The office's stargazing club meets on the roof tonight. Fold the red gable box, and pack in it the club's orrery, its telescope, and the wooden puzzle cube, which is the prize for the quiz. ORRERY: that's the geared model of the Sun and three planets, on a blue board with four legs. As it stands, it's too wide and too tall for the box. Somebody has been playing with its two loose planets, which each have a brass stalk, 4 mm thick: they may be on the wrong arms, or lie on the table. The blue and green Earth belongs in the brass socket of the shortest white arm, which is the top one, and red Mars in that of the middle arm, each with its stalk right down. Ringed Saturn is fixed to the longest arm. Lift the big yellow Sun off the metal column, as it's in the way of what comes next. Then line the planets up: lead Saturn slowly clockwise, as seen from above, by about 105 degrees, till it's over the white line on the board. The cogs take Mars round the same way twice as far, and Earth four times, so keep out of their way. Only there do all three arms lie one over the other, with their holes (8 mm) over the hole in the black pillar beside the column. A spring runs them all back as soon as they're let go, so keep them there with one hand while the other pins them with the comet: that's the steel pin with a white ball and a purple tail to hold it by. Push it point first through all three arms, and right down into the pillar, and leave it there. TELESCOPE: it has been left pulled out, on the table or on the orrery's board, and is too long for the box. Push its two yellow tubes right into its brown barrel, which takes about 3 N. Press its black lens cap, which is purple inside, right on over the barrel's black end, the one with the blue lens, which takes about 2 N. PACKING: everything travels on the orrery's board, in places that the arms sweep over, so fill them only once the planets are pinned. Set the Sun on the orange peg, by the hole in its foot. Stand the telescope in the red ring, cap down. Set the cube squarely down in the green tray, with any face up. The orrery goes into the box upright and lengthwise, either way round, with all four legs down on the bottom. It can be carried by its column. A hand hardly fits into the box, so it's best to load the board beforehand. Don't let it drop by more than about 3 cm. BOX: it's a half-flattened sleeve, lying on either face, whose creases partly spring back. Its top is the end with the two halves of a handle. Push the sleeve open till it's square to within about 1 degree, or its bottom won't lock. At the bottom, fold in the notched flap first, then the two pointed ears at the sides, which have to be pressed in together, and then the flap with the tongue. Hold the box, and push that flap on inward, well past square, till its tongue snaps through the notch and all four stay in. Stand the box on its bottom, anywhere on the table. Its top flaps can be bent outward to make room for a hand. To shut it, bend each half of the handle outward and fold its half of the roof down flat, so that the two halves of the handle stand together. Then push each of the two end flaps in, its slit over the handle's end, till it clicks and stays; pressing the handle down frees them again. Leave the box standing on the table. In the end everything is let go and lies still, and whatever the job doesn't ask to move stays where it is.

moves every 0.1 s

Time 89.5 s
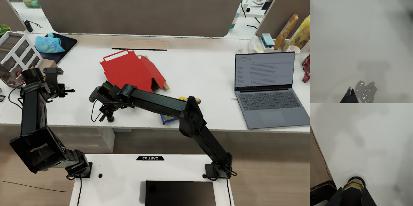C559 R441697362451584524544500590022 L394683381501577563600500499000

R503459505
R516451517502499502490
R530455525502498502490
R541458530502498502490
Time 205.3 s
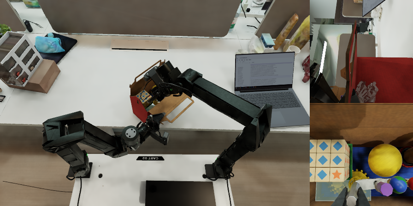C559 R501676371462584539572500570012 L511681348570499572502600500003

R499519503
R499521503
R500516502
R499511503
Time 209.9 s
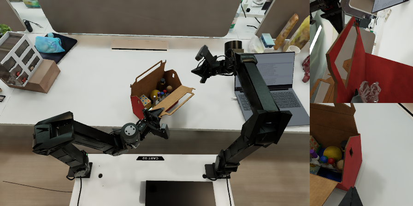C559 R542663393427559535546504589000 L510674350565498576528594479008

R490513529511478514500 L501498503467495481500
R481519529510478514500 L500500504465493484500
R481515523508482512500 L499501506464492487500
R485508516507486509500 L499503506463492489500
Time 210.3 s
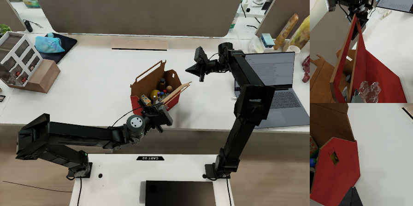C559 R537674404413545520524503597000 L509667353557513581554569451008

R491496507506492506500 L497506506461493492500
R495493501504496504500 L495508507460493494500
R497490499503498503500 L493509506459494497500
R497490499502499503500 L492509506459494499500
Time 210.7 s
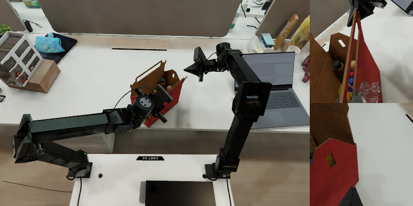C559 R536675405411543517520501598000 L508662359551541575568535435008

R498491499502499503500 L489513508462495504500
R498491500502499502500 L486516509465497509500
R498493500 L481521509485498517500
R499494500 L479526508504499523500
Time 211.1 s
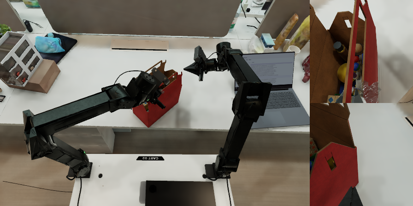C559 R536673405410541517519501598000 L503663367541563566571524434008

R499496499 L481527508514500525507
R499498499 L484528507516500525507
L490513494502503513500
L496497481489505502500
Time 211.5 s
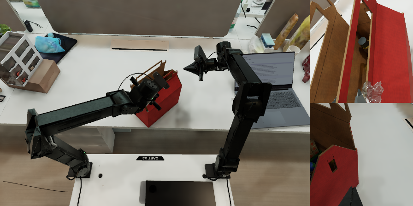C559 R535672405410541517519500598000 L497665370527557577567547442014

L496481476481506493500
L493470477480504489500
L481475497485503493500
L471485515490502499500
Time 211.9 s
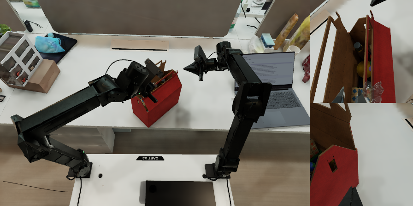C559 R535672405410541517519500598000 L493651369537563568571528435014

L470498524489503499516
L476504522485505494516
L489509509487505496509
L500510495491505499500
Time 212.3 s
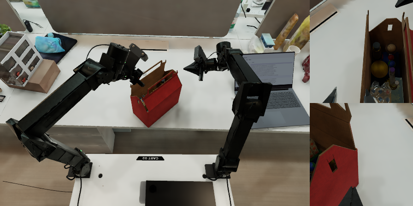C559 R535672405410541517519500598000 L484648379540566563573518434030

L505510489494505501500
L503510491495504501500
L502509491495503501500
L502509492495503501500
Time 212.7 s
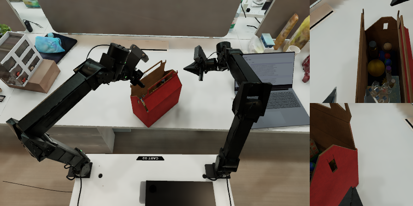C559 R535672405410541517519500598000 L484649378542567561571517432030

L502507493496502501500
L501505496497501501500
L501503498
hold
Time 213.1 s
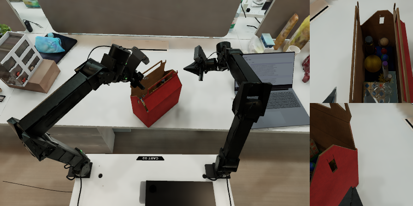C559 R535672405410541517519500598000 L484651377542570558570516430030

hold
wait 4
L501512505497502497494
L502524510495503495494
L504535512497502496500
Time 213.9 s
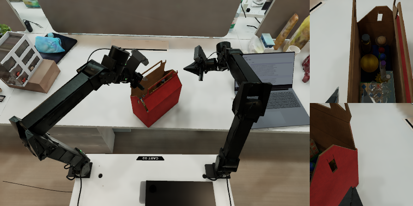C559 R535672405410541517519500598000 L485657378545571554570510429025

L507537511
L505522508501501499484
L504507505501501498484
L504500500494501491492
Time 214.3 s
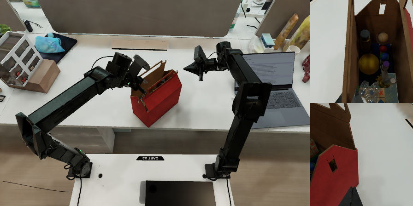C559 R535672405410541517519500598000 L486665380548571552569506428008

L506502496485501485500
L510505491478501479500
L512507486475502477500
L514511484476502478508
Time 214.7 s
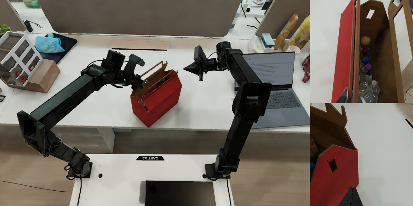C559 R535672405410541517519500598000 L489667378565567535567471431009

L514515483478502480508
L505501488490501491500
L496485494501501502500
L488469496510500509500
